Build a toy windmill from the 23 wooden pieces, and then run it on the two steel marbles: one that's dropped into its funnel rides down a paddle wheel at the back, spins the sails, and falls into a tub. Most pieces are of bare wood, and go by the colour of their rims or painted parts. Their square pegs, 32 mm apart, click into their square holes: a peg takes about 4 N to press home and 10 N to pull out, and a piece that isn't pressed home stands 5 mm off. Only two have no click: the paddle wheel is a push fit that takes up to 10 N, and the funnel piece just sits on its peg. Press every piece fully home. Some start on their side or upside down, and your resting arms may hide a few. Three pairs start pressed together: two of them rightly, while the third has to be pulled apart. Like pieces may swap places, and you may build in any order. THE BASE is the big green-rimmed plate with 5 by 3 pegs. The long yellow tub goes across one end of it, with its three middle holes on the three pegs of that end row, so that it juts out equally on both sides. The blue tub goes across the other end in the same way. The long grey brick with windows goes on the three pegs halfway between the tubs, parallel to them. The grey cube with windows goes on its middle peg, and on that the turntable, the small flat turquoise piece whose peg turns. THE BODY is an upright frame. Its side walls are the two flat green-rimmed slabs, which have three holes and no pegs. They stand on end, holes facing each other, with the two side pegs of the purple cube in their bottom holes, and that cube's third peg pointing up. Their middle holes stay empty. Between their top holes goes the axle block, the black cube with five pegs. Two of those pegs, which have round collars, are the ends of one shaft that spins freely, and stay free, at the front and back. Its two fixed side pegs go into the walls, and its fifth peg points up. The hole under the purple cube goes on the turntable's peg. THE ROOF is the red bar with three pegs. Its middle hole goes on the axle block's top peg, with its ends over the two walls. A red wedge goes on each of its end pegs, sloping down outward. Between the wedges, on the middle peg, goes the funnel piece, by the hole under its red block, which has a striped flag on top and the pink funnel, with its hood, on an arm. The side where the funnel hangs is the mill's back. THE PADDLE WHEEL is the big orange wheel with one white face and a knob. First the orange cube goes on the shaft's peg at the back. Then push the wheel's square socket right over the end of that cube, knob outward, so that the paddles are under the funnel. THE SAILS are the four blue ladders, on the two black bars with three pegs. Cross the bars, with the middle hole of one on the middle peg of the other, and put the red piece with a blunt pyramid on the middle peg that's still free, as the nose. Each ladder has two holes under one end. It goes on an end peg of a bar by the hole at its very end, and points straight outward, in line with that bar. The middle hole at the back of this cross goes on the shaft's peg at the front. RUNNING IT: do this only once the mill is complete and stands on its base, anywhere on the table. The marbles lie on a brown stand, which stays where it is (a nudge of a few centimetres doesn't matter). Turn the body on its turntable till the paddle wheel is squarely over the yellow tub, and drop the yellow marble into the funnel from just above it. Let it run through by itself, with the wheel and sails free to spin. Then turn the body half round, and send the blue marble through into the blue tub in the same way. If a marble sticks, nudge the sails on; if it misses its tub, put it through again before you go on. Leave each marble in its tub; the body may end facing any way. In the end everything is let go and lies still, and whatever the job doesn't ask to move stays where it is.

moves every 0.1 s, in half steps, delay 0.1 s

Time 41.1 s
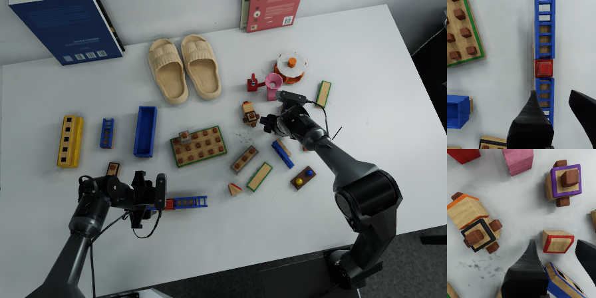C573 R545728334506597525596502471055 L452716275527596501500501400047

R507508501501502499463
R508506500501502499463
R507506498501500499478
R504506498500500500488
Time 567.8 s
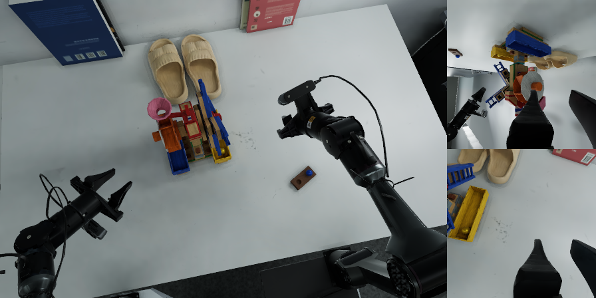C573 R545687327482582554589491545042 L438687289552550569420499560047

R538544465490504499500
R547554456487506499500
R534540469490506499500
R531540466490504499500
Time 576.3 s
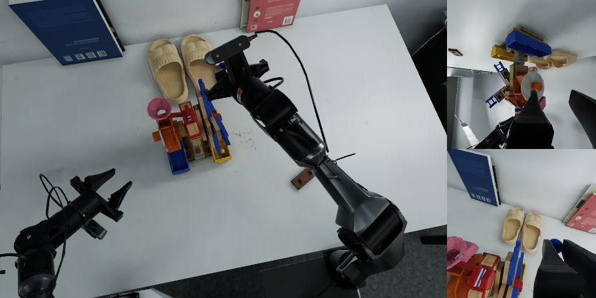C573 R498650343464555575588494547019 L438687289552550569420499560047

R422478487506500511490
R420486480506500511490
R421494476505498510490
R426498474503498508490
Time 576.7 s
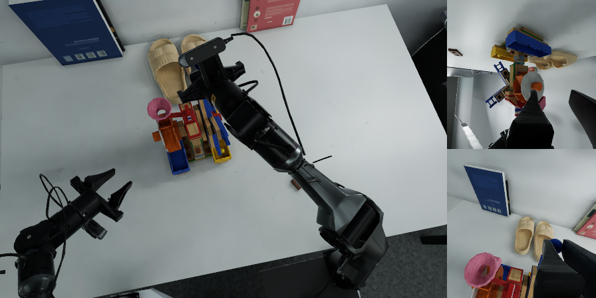C573 R484646340460549577588498547019 L438687289552550569420499560047

R428508466502498507490
R431518460
R435522458499500504490
R445530459
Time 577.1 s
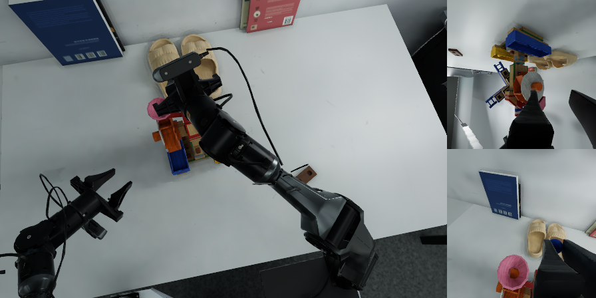C573 R474646334457547577588501548019 L438687289552550569420499560047

R455536463497500500490
R465536470
R471538476
R480536487497500494490
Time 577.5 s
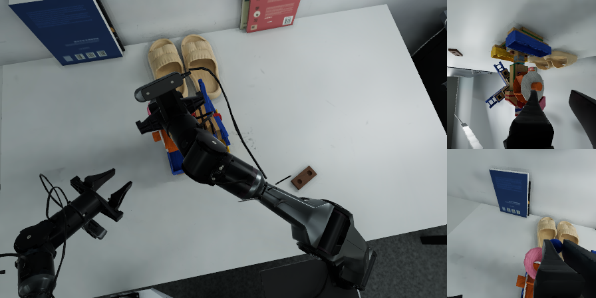C573 R464649326456547577587503549019 L438687289552550569420499560047

R486536492497500494490
R490536496
R493534499
R493532499
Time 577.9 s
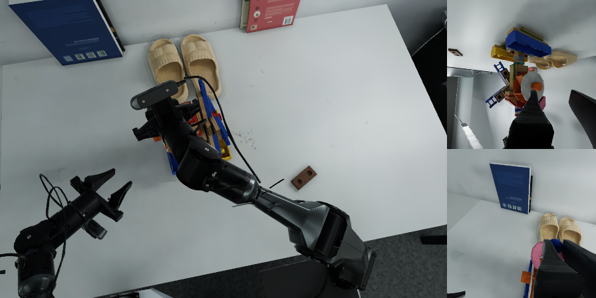C573 R463653324457549576588503548019 L438687289552550569420499560047

R491526497
R490520496
R491516495
R494508497
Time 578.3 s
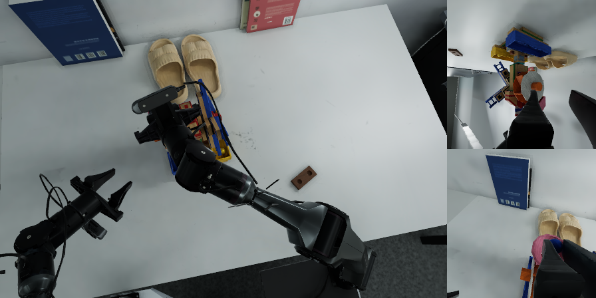C573 R463658324459550576588502547019 L438687289552550569420499560047

R496500499
R496496499
R496496499
R496496499
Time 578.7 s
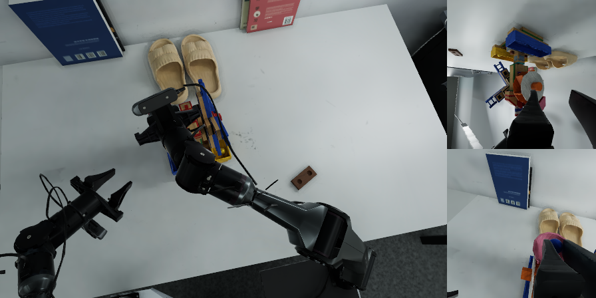C573 R462660324459550576588502547019 L438687289552550569420499560047

R496496499
R497498500
hold
hold
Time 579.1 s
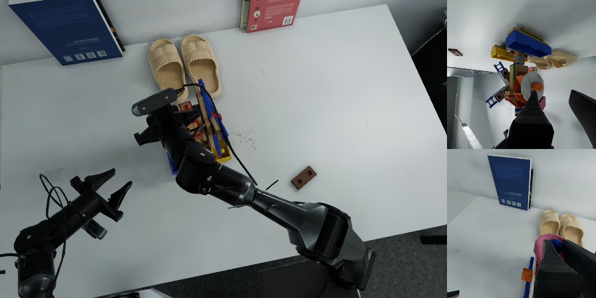C573 R462659324458549576588502548019 L438687289552550569420499560047

hold
hold
R500500500500500500516
R500500500500500500516
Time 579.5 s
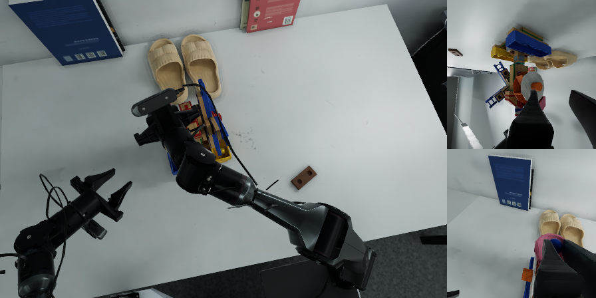C573 R462659324458549576588502548021 L438687289552550569420499560047

R500500500500500500510
hold
hold
hold
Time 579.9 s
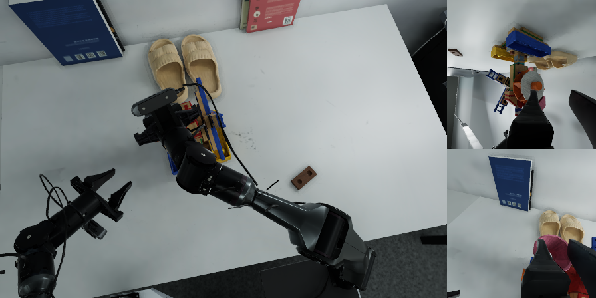C573 R462659324457549576588502548033 L438687289552550569420499560047

hold
hold
R521474481
R541448465
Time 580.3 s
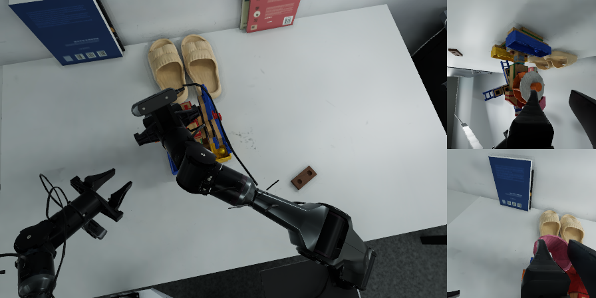C573 R462659324457549576588502548033 L438687289552550569420499560047

R565444465499500499500
R580452473
R574472482
R577488487
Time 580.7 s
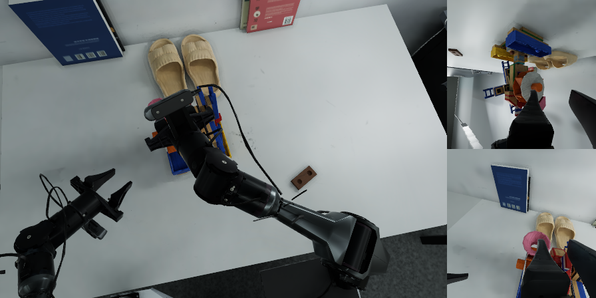C573 R470649318456547576587502549033 L438687289552550569420499560047

R582494489
R579494486
R579494483499500499500
R580498479
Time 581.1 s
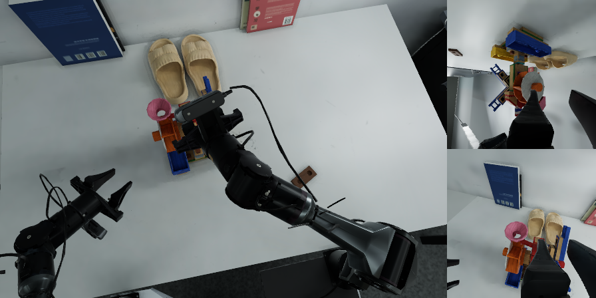C573 R485646315458549576588501548033 L438687289552550569420499560047

R577502479
R577508476
R576512475
R570514475
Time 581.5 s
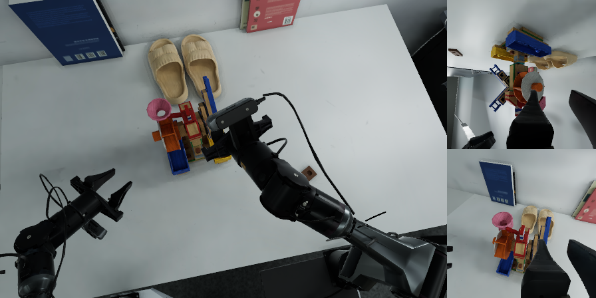C573 R499646311458549576588501548033 L438687289552550569420499560047

R548510484
R538512486
R534514488
R534516488
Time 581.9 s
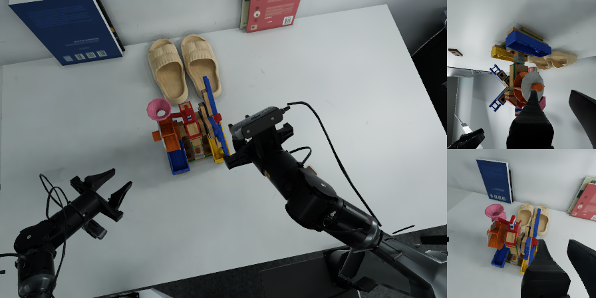C573 R508647307458549576588501548033 L438687289552550569420499560047

R529512489
R522510491
R518510492
R515510495
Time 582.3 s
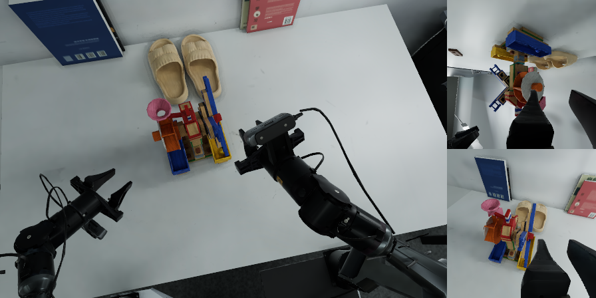C573 R512648305457549576588501548033 L438687289552550569420499560047

R515510495
R515508495
R513508495
R508506497
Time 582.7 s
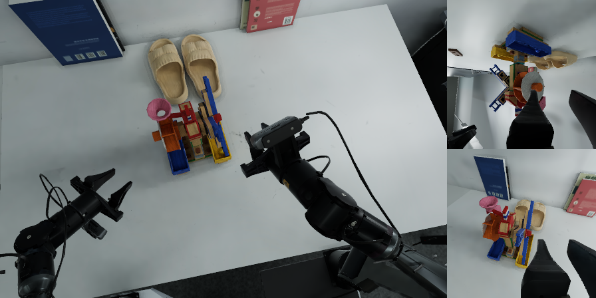C573 R515649304457549576588501548033 L438687289552550569420499560047

R503506500
R501504501
R501504501
R501504501
R500504500
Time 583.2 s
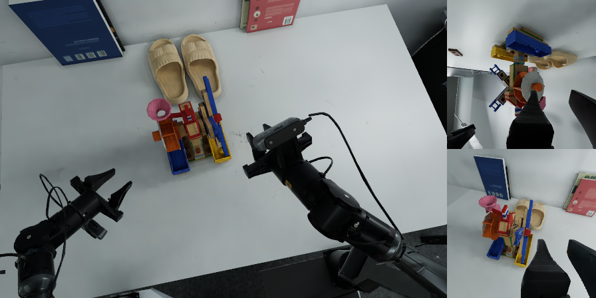C573 R516649304457549576588501548033 L438687289552550569420499560047

R499504501
hold
hold
hold
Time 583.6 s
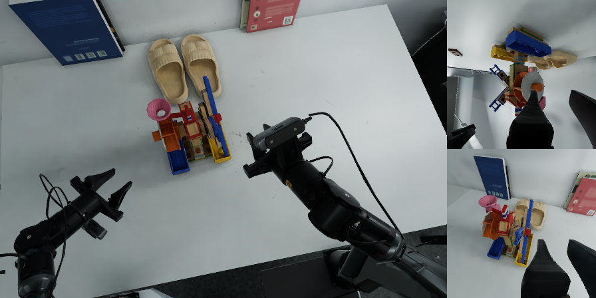C573 R516649304457549576588502548033 L438687289552550569420499560047

hold
hold
hold
hold
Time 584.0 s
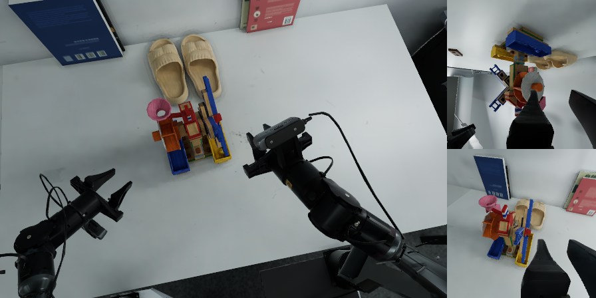C573 R516649304457549576588502548033 L438687289552550569420499560047

hold
hold
hold
hold
